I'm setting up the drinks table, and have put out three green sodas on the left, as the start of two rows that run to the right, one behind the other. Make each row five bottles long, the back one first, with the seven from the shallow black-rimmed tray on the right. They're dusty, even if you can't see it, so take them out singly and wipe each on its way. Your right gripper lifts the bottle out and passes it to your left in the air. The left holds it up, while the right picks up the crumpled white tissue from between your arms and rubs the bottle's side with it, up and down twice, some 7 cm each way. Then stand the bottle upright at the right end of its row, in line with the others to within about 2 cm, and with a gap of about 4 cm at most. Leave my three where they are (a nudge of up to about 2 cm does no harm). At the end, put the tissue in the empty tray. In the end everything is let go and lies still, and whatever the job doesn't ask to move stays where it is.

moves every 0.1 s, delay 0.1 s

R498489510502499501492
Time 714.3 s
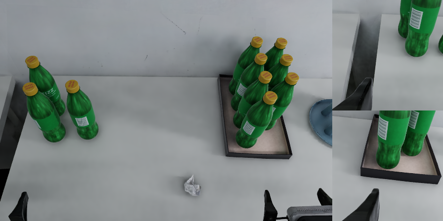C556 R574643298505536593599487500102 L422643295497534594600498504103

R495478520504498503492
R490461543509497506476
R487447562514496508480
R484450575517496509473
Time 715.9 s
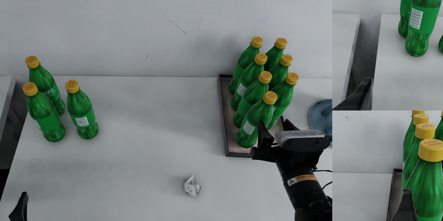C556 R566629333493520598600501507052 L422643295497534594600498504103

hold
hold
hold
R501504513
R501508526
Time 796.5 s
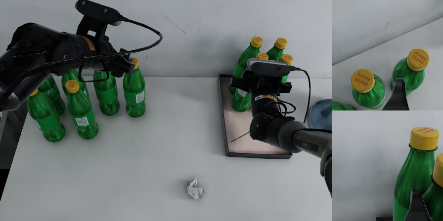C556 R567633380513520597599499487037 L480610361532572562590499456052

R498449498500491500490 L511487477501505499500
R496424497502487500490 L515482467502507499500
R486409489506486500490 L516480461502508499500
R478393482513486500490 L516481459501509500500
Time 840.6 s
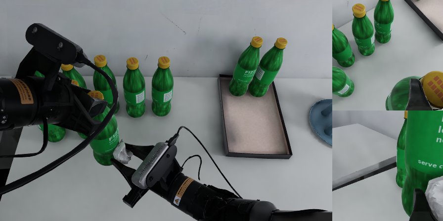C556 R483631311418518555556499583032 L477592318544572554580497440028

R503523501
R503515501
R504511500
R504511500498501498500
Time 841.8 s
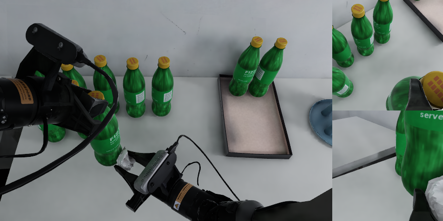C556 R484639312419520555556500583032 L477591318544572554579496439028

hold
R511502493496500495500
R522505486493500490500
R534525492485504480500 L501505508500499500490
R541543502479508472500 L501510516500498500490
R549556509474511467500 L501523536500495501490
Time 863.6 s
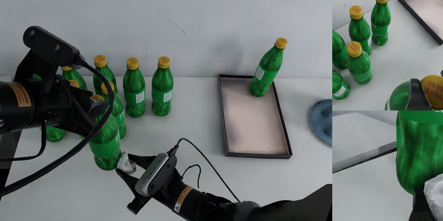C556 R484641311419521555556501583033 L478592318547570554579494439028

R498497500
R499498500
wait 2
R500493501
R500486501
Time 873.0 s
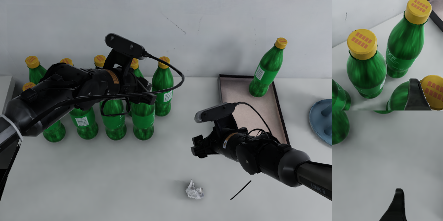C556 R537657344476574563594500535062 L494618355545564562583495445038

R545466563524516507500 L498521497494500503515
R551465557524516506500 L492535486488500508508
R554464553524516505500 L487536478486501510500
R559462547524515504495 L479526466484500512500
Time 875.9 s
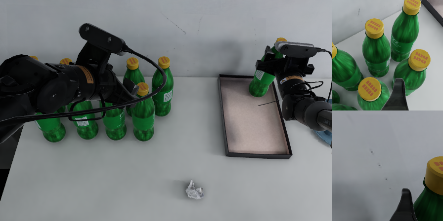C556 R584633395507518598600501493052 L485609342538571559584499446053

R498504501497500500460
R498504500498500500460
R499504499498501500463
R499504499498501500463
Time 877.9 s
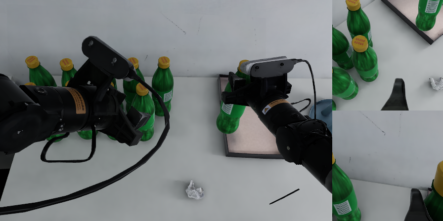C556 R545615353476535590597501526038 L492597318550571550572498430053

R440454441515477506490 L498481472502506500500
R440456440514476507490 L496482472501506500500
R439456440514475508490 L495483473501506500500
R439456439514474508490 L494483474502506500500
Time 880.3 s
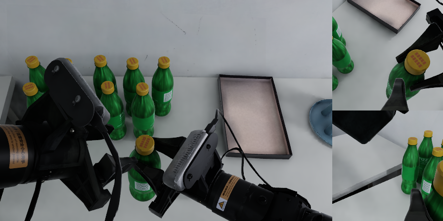C556 R494603300417522552553501585038 L490585294559570541558498418053

hold
hold
hold
hold
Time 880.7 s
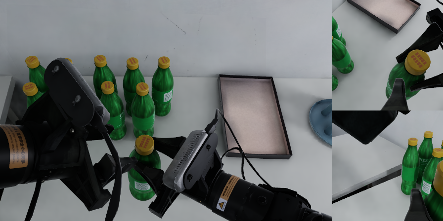C556 R494603300417521551553500585038 L490585294559570541558498418053

L508509507500499501500
L516518514499499502500
L523526519
L527532521
L523528517
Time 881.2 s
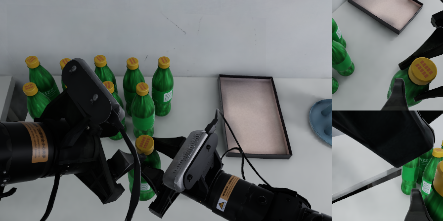C556 R494603300417521551553500585038 L494589298558571541558499419053

L517522513
L511514508
L507510506
L505507504500500500460
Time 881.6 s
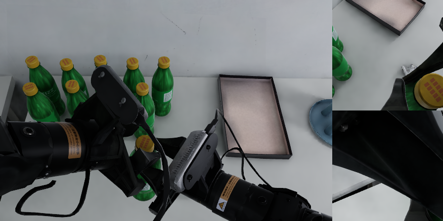C556 R494603300417522551553500585038 L498594301558571540558499419053

L504507503500500500460
L504507503499500500462
L504507503499499500474
L503506502499499500474
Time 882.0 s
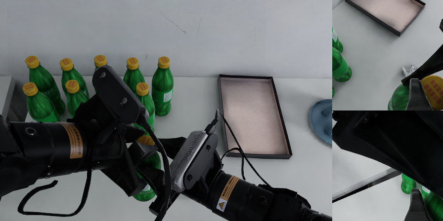C556 R494603300417522551553500585038 L498594301558571541558499419028

L503505502500500500474
R500509499498500497490 L505496503502500497490
R501520499495500493490 L506488504504500495490
R503529497493500490533 L507480505505500493490
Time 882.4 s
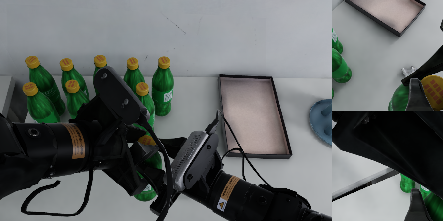C556 R495604301418523552553500585038 L499595301558570541558499419028

R504538496492500487533 L508472505507500490490
R504540495491499486534 L507469505508500489490
R504552494489499483514 L505459504510500486490
R519548481489498483500 L502456505509499486490
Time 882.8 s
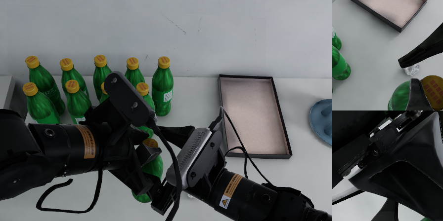C556 R495601301418520553554500584074 L500599302556572540558499419028

R534543469489496484500 L498457506509498487490
R540566481483502476500 L489460512507495490490
R538594499478508467500 L482462516506492491490
R535618515472513459500 L471464521505489492490
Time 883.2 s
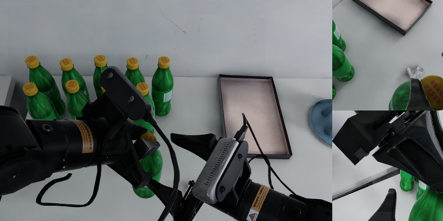C556 R503601296418524552553500584075 L498599305556572542561499421028

R537629520469515456500 L463466525504486493490
R543631517466515455500 L458466524503485494490
R550629510463515457500 L457465522503485494490
R557623498461514459500 L466463514505489493490
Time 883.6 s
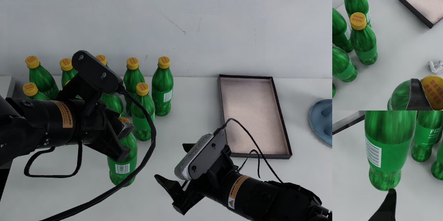C556 R510627305439558554566499575075 L486601314545576546574498433028

R561614488460513461500 L476462508506492493490
R555593479465510468500 L489462502508496492490
R548573474470507474500 L497461498509499491490
R536552473477504481500 L501461498510500491490
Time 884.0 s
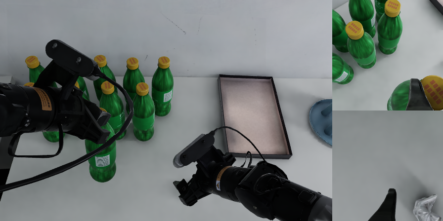C556 R522651309465584541575499566075 L477601318538579548580497440028

R529541472481503485500 L502461497510501491490
R525534473483502487500 L502461497510501491490
R524533473484501487500 L502461497510501491490
R524533473484501487500 L501466498509500492490
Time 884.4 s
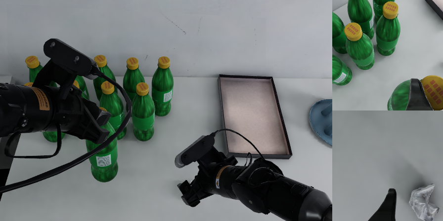C556 R524655309469587538576499565075 L477599318541577549580496440028

R525533473484502487500 L501477500506500495490
R523528475485501489500 L501489502503500498490
R519520479489501491500 L501497502
R512512486493500494500 L501500502
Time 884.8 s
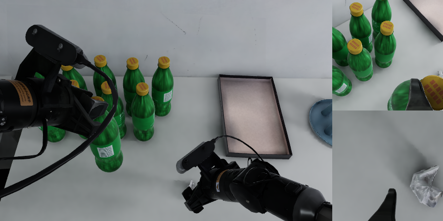C556 R528661304476593528577500564075 L478591317545572553579496439028

R507506492496500496500 L501501502
R503503496 L501501502
R501501498
hold
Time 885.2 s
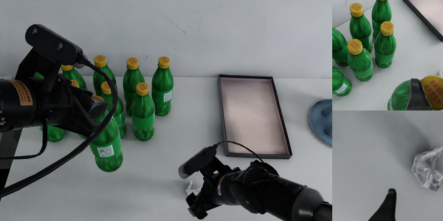C556 R530663302479595525577500563075 L478591317545572553579496439028

hold
hold
hold
hold
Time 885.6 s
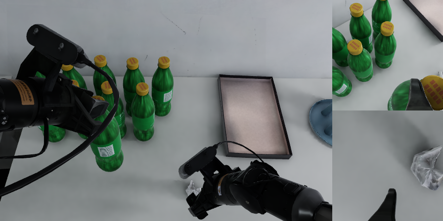C556 R530663302480595525577500563075 L478592317545572553579496439028

hold
R498509505500501500495
R497518511500502500495
R493529515501501501490
R490535517502501502492
R491529514502501502495
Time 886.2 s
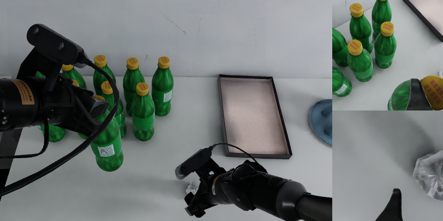C556 R529670304481596523578500563066 L478592317545572553579496439028

R493521511502501503500
R496510508502501502500
R498504506502500502500
R499501505502501502495
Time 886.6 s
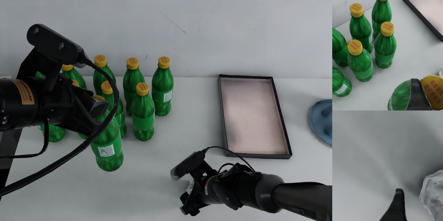C556 R527677306481595523578500563063 L478592317545572553579496439028

R499500505502501502495
R499499504502501501490
R500499504502501501490
R500499503501501501490
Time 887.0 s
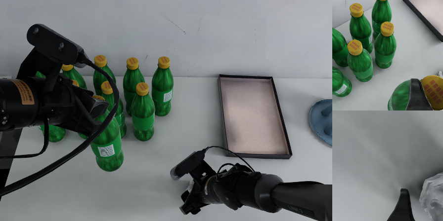C556 R527677307480595524578500563053 L478592317545572553579496439028

R500499502501501501490
R500500501500500501490
R500500500500500500490
R500500500500500500490
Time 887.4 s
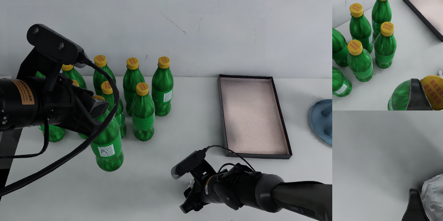C556 R527677308480595525578500563039 L478592317545572553579496439028

R500500500500500500490
R499500500500500500490
R499500500500500500495
R500500500500500500490
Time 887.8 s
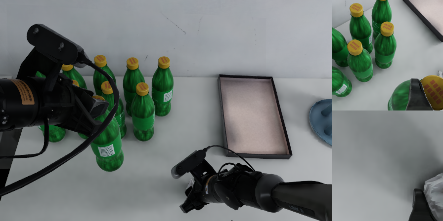C556 R527677308480595525578500562033 L478592317545572553579496439028

R500500500500500500495
R499500500500499500495
R498485500500500500495
R497471499500500500505
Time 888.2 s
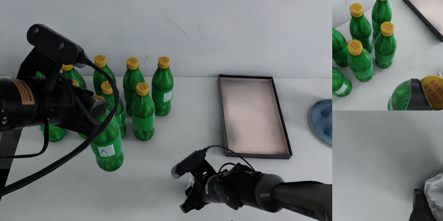C556 R527677308480595525578500562033 L478592317545572553579496439028

R474465505511495510500
R452465511523489521500
R437460510531486530500
R433452505534485535500
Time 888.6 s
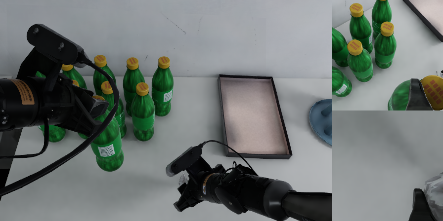C556 R516667310462584539572501569033 L478592317545572553579496439028

R438440494534485537500
R444431485533485539500
R454436488527488534500
R461444494522492529500
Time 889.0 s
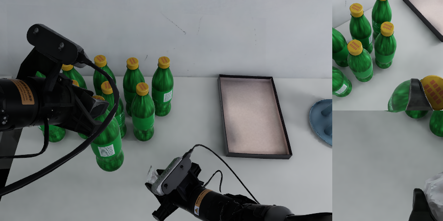C556 R498652307430550551560501580033 L478592317545572553579496439028

R465464505515496520500
R468480513510498513500
R474488515507499509500
R480490513505500507500
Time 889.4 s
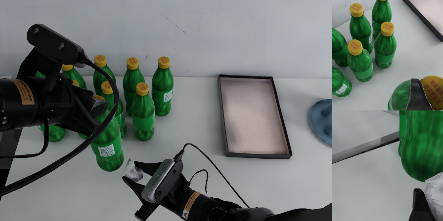C556 R487643308419526553555501584033 L478592317545572553579496439028

R489492508503501504500
R494493505502500503500
R496493503
R497493502
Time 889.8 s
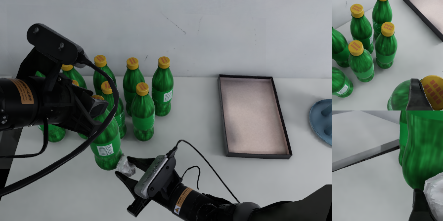C556 R484642310418522553555501584033 L478592318544572554579497439028

R497493503
R497493503
R498494503
R499495502
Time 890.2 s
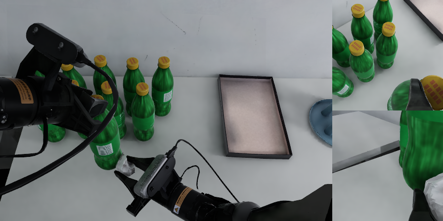C556 R483642310418522553555501584033 L477591318544572554579497439028

R499496501
R499498501
R500498501
hold
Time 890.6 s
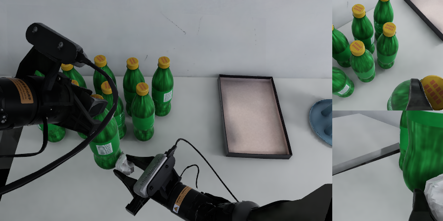C556 R483641310418521553555501584033 L477591318544572554579497439028

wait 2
R501493500
R502486499
R502472499
R502462499
R502457499
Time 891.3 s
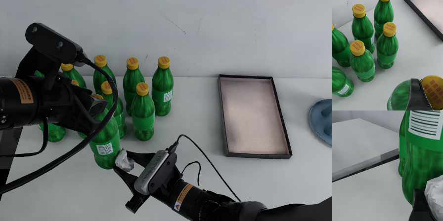C556 R483635310418519554555501584033 L477591318544572554580497440028

R503456499
R503466499
R502475499
R501495498
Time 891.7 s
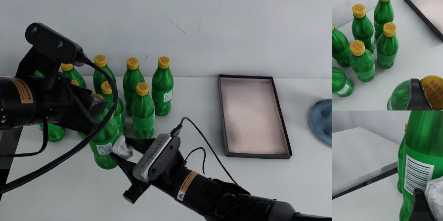C556 R483621311418518554555501584033 L477591318544572554580496440028

R501510499
R500528499
R500544499
R501557498499501497500
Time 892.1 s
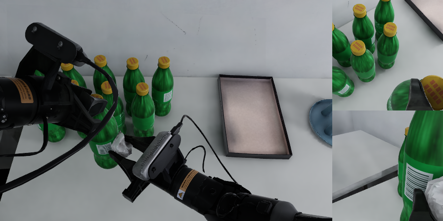C556 R483621311417517554555501584033 L477592318544572554580497440028

R501562498498501496500
R501550497498500497500
R502538497
R502516496
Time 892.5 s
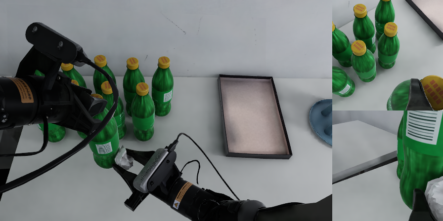C556 R483638311418518555555500583033 L477592318544572554580497440028

R502501496
R503483496498500497500
R503467496
R502457496
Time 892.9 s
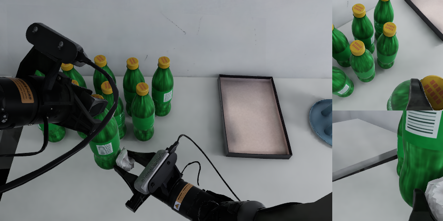C556 R483635311418519554555500583033 L477592318544572554580496440028

R501454497
R501464497
R501474497
R501494497
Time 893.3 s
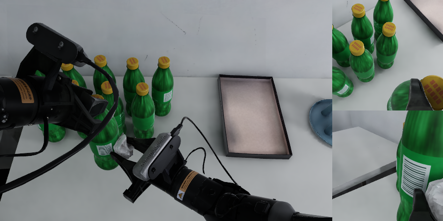C556 R484621311418519555556501583033 L477592318544572554580496440028

R500509497
R499527496
R499542497
R499554497
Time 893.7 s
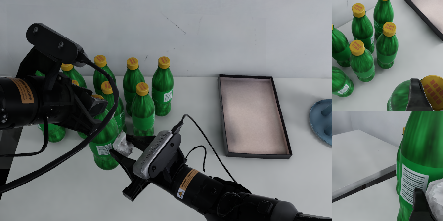C556 R483621311418517555556501583033 L477592318544572554580496440028

R500559496498499497500
R501548496499499497500
R501537496
R501523495
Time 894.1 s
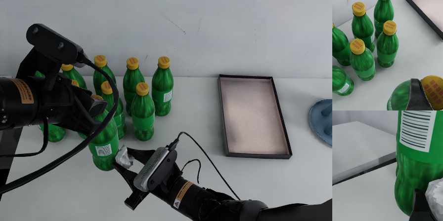C556 R483636312418518555556501583033 L477592318544572554580497440028

R501515495
R501511495498499497500
R502511495498499497500
R502511495498499497500
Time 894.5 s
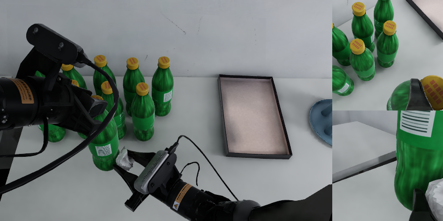C556 R483638312418517555556501583033 L477592318544572554580497440028

R501511495498499497500
R501509495498499497500
R501506496
R501504497
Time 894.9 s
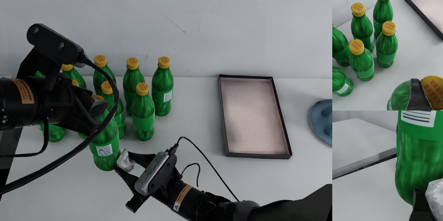C556 R483639311418518555556501583033 L477592318544572553580496439028

R500503498
R500502499
hold
hold
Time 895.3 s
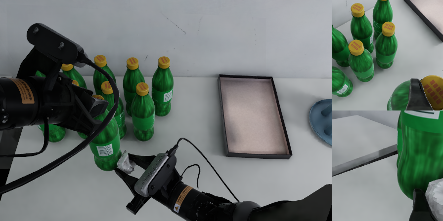C556 R484641311418520554556501583033 L478592318544572554580496440028

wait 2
R511501494497500495500
R523504487493500490500
R530512510489507485500 L507502505501501500490
R531520537487514483500 L514505509501502501490
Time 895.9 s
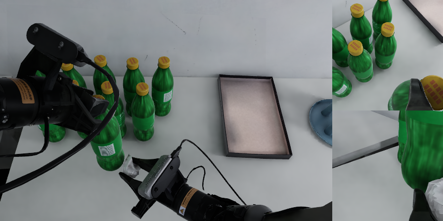C556 R487641308420528553555500583033 L478591318545571554580495440028

R534523561486520483500 L533513520501505501490
R535519572487522485500 L549520530500507501490
R541519573486522487500 L561527534501508501490
R546521570485522488500 L566531533501508500490
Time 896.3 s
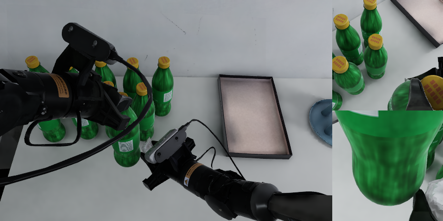C556 R498649326439551561571500571033 L489596324548572551576495435028

R553519565485522489500 L566534531502509500490
R555515562485522490500 L565536530502509499490
R559507559486522493500 L556532528498505497490
R561501558487522495500 L546529527495499496490
